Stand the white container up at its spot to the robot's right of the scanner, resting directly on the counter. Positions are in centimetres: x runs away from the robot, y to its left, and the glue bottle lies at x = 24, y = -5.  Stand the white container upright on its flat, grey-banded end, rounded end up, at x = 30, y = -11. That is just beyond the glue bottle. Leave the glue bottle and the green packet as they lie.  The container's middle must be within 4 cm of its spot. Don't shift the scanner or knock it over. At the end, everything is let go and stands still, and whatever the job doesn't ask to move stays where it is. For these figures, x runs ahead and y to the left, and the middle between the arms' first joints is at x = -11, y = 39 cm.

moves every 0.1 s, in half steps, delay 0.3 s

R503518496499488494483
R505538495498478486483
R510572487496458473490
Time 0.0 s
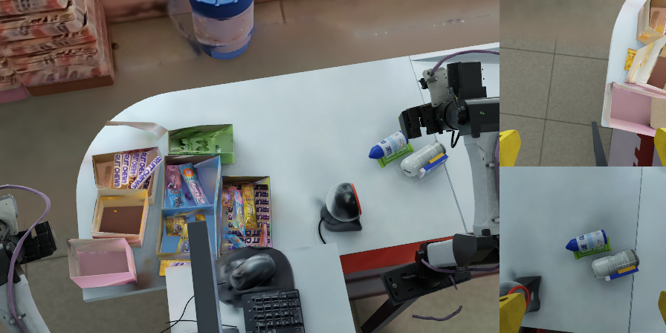C566 R599798413486588545596500529094 L386799345484588544595502532094

R514588484497440465500
R518592484498428457500
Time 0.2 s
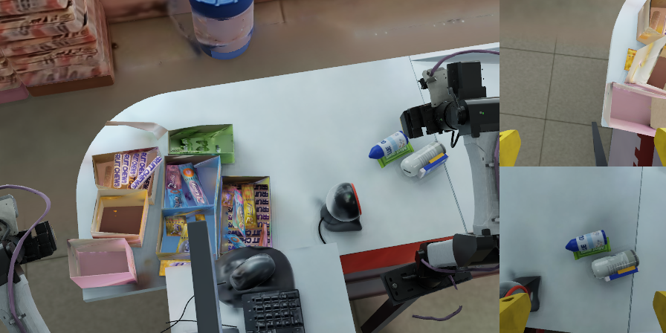C566 R599799413486589544595499531083 L386799345484588544595502532094

R519588491500422456500
R519584495502420454500
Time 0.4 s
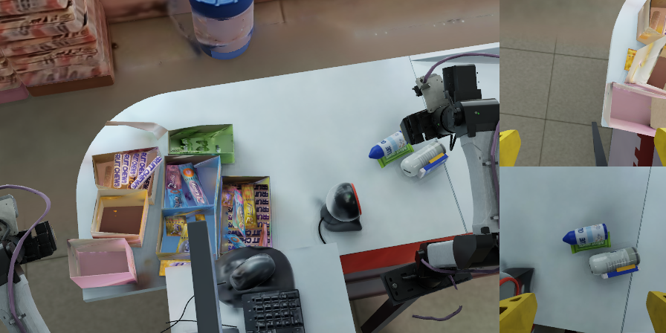C566 R599806412487591539592496540078 L386799345484588544595502532094

R519582497502418454500
R518578498502416454500
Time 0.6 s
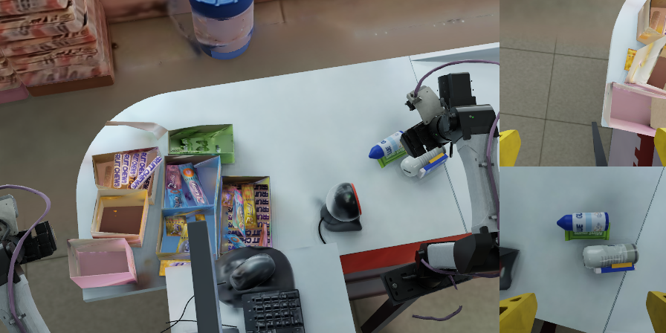C566 R601815410490593534583489555078 L386799345484588544595502532094

R518574502501416452500
R516570504501414452500
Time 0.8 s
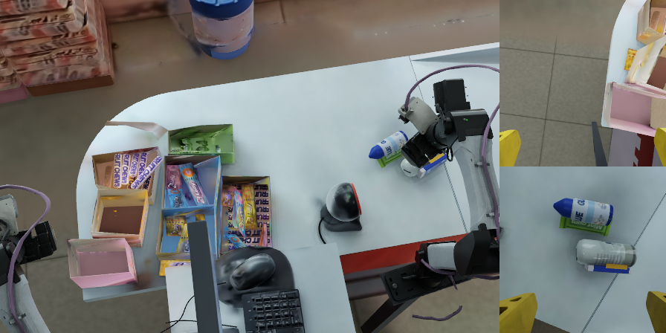C566 R602823409493595531570482569078 L386799345484588544595502532094

R515568506499414451500
R517566506497416451500
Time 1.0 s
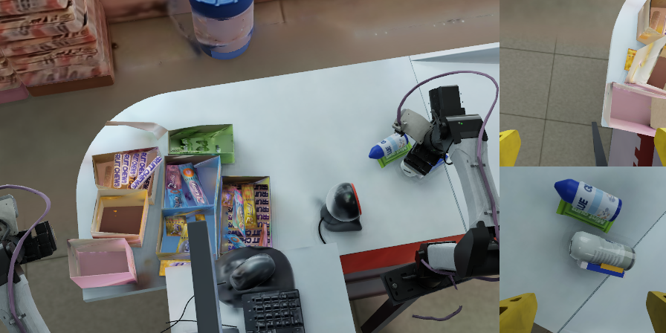C566 R604830409498596529553477582078 L386799345484588544595502532094

R517564508495416451500
R517562510493416451500
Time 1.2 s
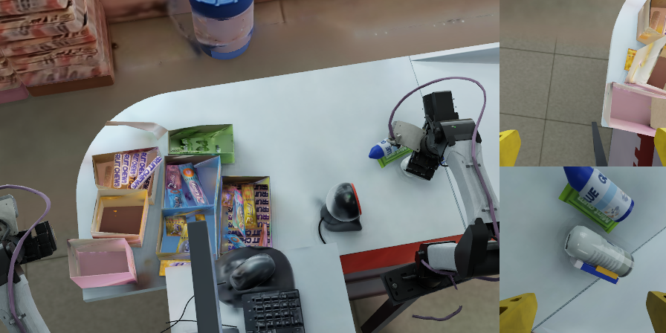C566 R605836409503596528533473591078 L386799345484588544595502532094

R518562513493416451500
R516554512492424455500
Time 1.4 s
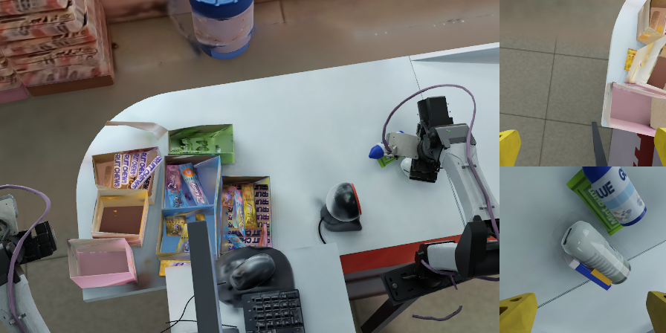C566 R606841409507596528511471595078 L386799345484588544595502532094

R514546512494430457500
R511532510495444465500
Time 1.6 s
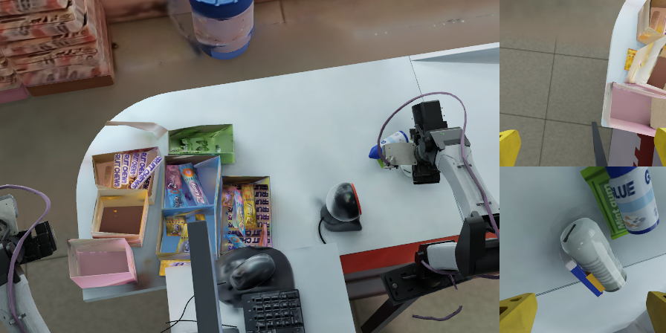C566 R607846410512595529489473596078 L386799345484588544595502532094

R509524507494456471500
R508514501495472481500
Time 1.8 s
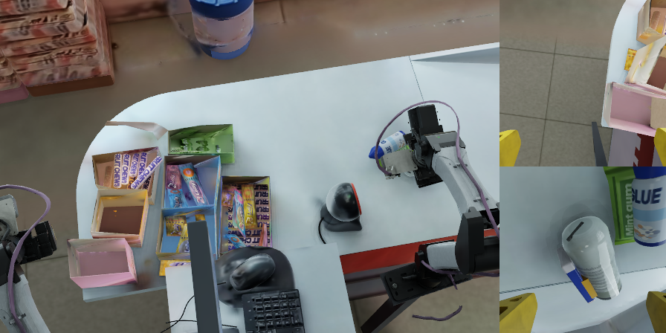C566 R608850411517594530469476592078 L386799345484588544595502532094

R505512497494482487500
R504510488493490491500
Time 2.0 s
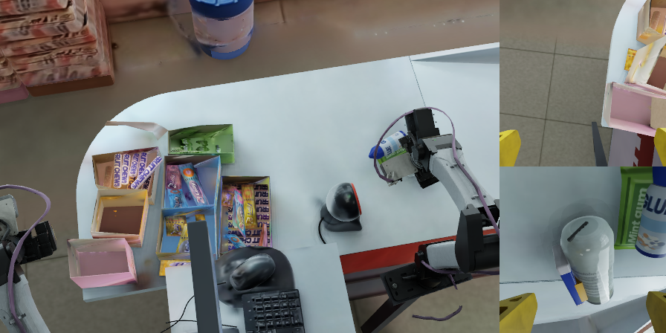C566 R608852412520592533456479587078 L386799345484588544595502532094

R504512486491494493500
R504512484491494495500
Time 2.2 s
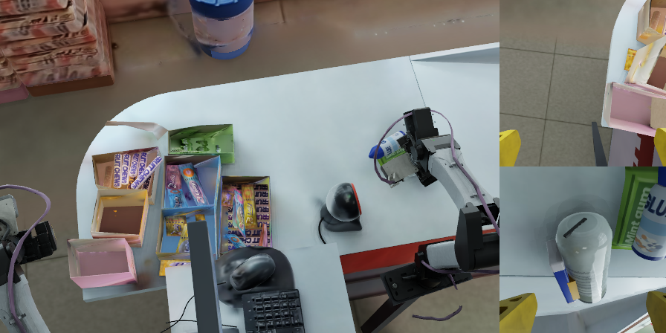C566 R609853414521592534450480584078 L386799345484588544595502532094

R504512482491496495500
R502512482490496497500
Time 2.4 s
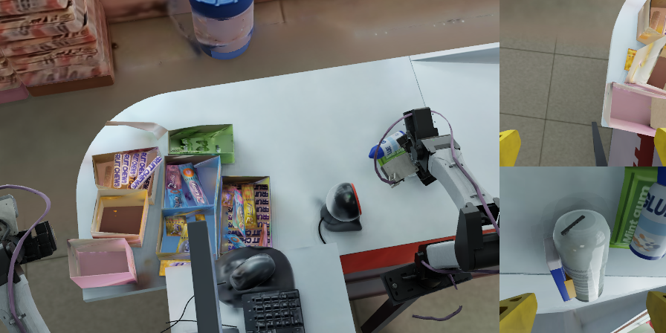C566 R609852414522591535448480583078 L386799345484588544595502532094

R502512482490498497500
R502512482490498497500
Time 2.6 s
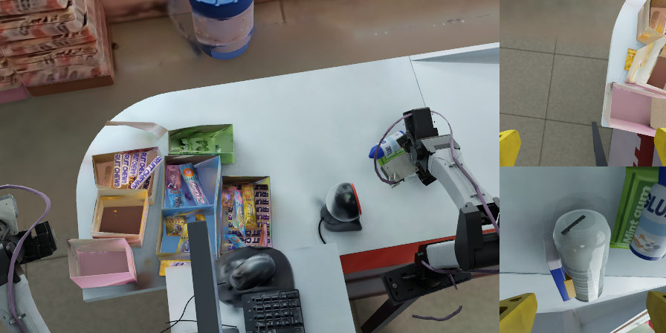C566 R609853414522591535447480583078 L386799345484588544595502532094

R504512482490498497500
R504512482490496497500
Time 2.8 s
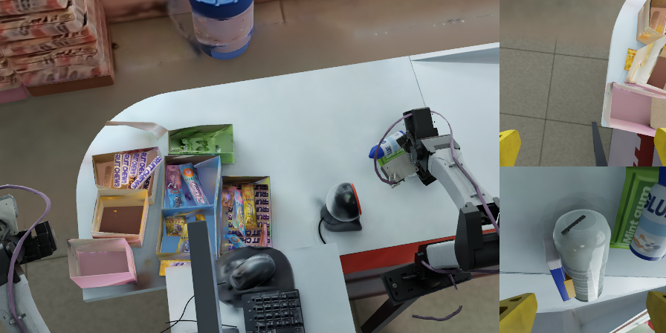C566 R609853414522591535447481583078 L386799345484588544595502532094

R502512482490498497500
R502512482490498497500
R502512482492498497500
R502512482492498497500
R504512482490498497500
R502510482490498497500
R502510482490498497500
R502510482490498497500
R504510482490498497500
R502510482490498497500
R502510486492498497500
R502510486492498497500
R502510486492498497500
R504510486492498497500
R504534486492496497500
R506554487492494497500
R506556485492494497500
R505550497496496497500
R505538509
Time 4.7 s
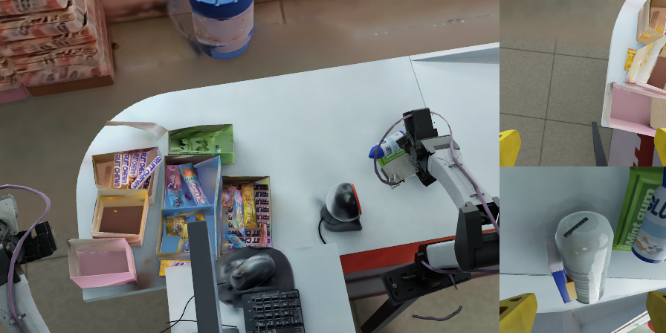C566 R609855414522591534447482583078 L386799345484588544595502532094

R507538511
R509534505
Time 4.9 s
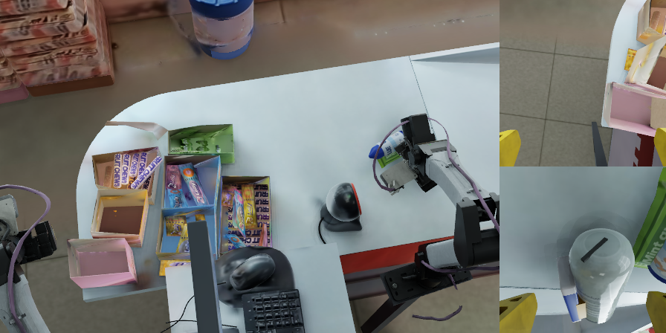C566 R609859412522592532445485582078 L386799345484588544595502532094

R508528503
R506524503
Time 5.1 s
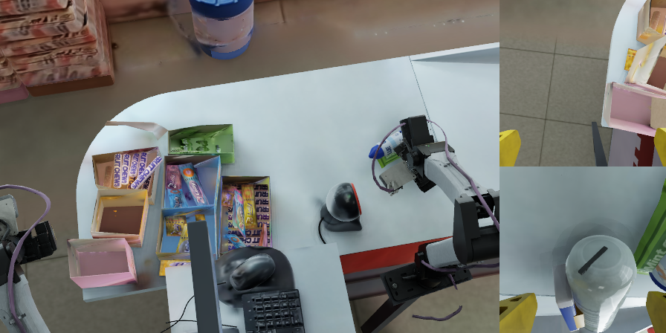C566 R609862413522592533445484582078 L386799345484588544595502532094

R504524501
R504524499
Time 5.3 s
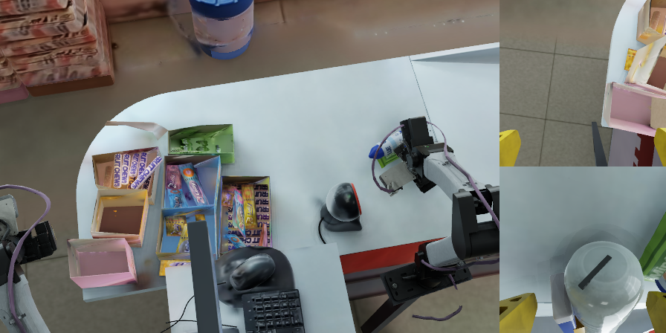C566 R610864414523592533445484582078 L386799345484588544595502532094

R505522495
R505520495
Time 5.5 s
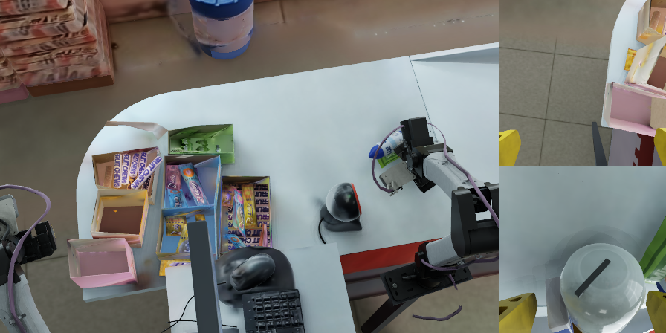C566 R610866415523591534445483582078 L386799345484588544595502532094

R505518495
R503516492494498501500
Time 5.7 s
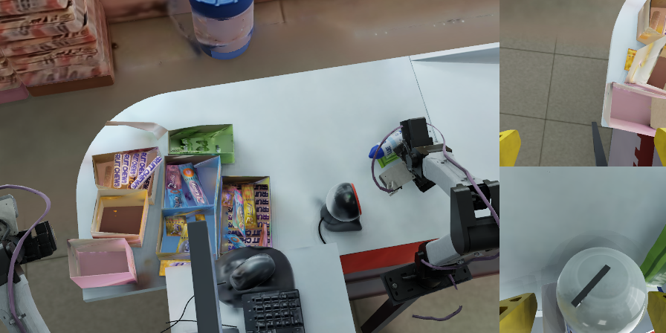C566 R610867415523591534445483582078 L386799345484588544595502532094

R503514490494498501500
R502512488494498501460
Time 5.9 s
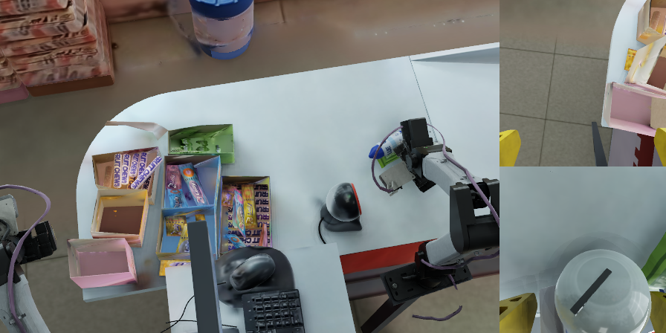C566 R611868416523591535445483582078 L386799345484588544595502532094

R502512488494498501460
R502512488494498501460
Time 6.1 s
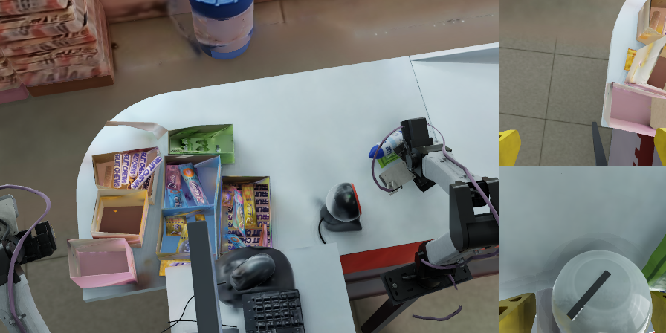C566 R611868416523591535445483582078 L386799345484588544595502532094

R502512486494498501460
R502512488494498501460
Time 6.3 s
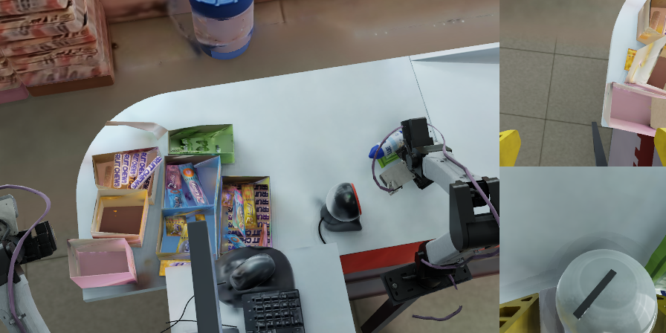C566 R611868416523591535445483582064 L386799345484588544595502532094

R502512486494498499490
R502510486494498499490
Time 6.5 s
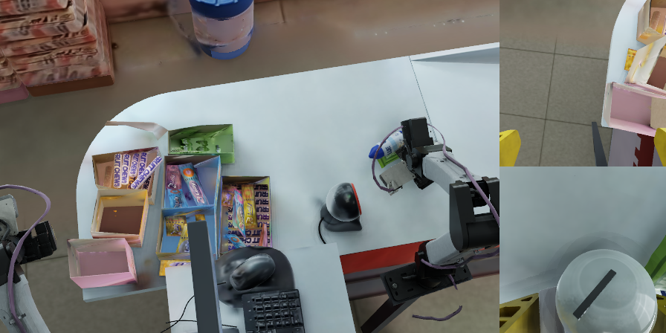C566 R611868416523591535445483582064 L386799345484588544595502532094

R502512486494498501490
R500512486494498501490
R500512486494498501490
R502512486494498501490
R502512486494498501490
R502510486494498501490
R502510486494498501490
R502512486494498499490
R502512486494498499490
R502512486494498501490
R500512486494498501490
R500512486494498501490
R500512486494498501490
R500512486494498501490
R502512486494498501490
R502512486494498501490
R502510486494498501490
R502510486494498499490
R502512486494498501490
R502512486494498501490
R500512486494498501490
R502512486494498501490
R502510486494498501490
R492494469484504512490
R484478451477508523490
R468438465482520546490
R454404484489532565490
R449390519504540573490
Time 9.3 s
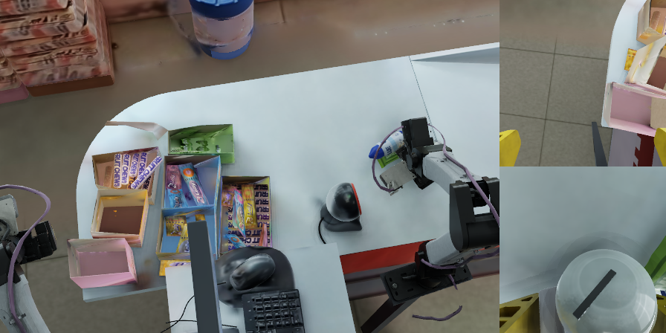C566 R611868416522592534445483582064 L386799345484588544595502532094

R446392543512542576490
R445412545508542576490
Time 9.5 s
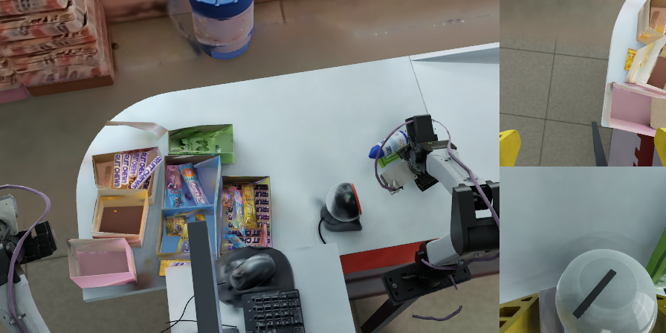C566 R610864413514595527451483585064 L386799345484588544595502532094

R445422547505540577490
R448428553503538579490
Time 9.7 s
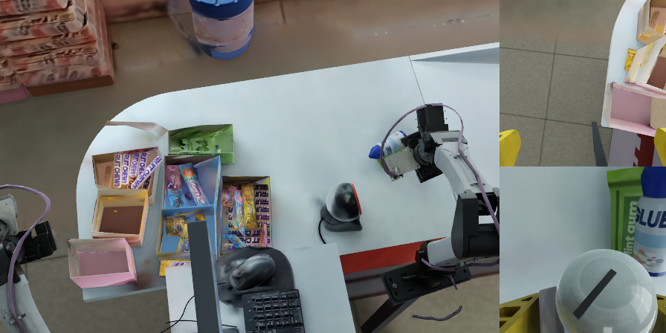C566 R608857415505596529460475588064 L386799345484588544595502532094

R449432560503536581490
R455432566503532583490
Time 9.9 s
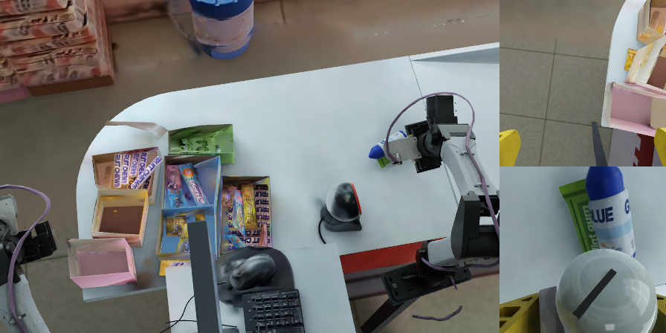C566 R605849420489593534479465591064 L386799345484588544595502532094

R456430573505530583490
R461428579504526585490
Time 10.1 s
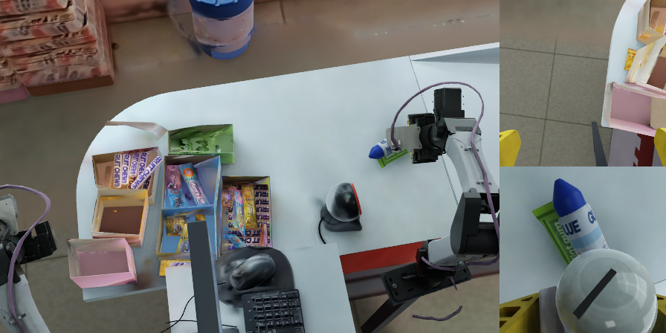C566 R603846423480591536491462592064 L386799345484588544595502532094

R464426584506524586490
R474428585504520587490
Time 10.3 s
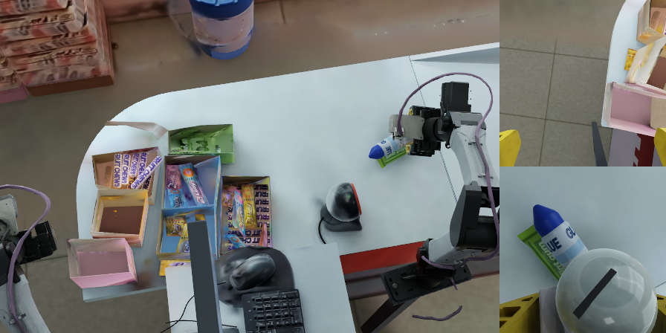C566 R601843428466586538510463592064 L386799345484588544595502532094

R480428584506516588490
R491438582506512588490
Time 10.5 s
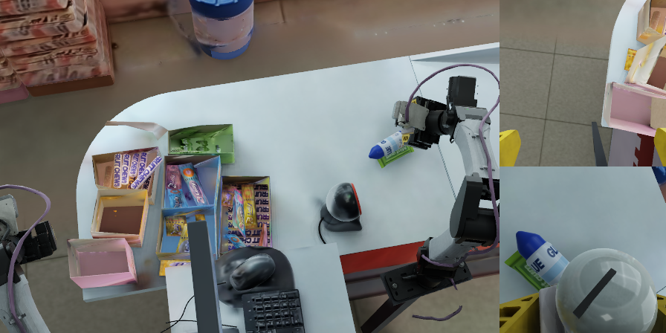C566 R600841434455579542525466591064 L386799345484588544595502532094

R497448578506508586490
R505474567506502575490
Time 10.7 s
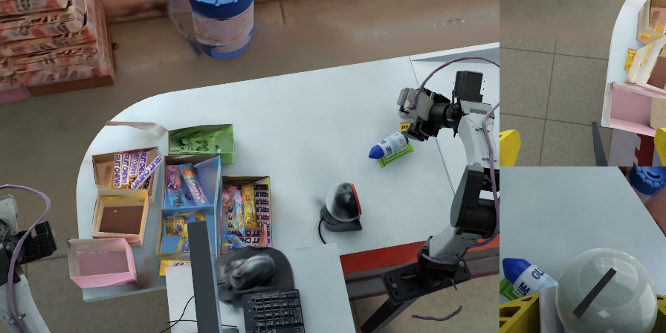C566 R599839440445570545537473589064 L386799345484588544595502532094

R510496558507500566490
R509512538508496547490
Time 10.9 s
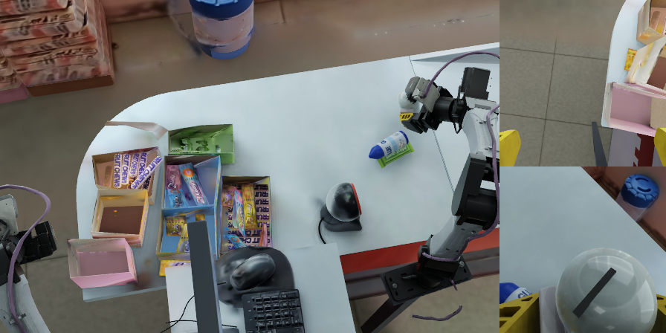C566 R600838445436560548547482586064 L386799345484588544595502532094

R505522519508496533490
R496518499505494523490
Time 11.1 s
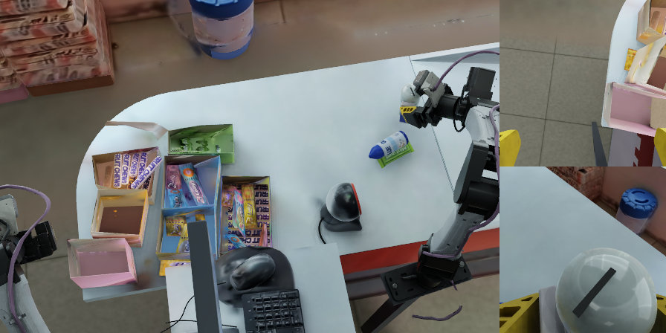C566 R602841450429550549553492584064 L386799345484588544595502532094

R491516491502494518490
R489500492502494514490
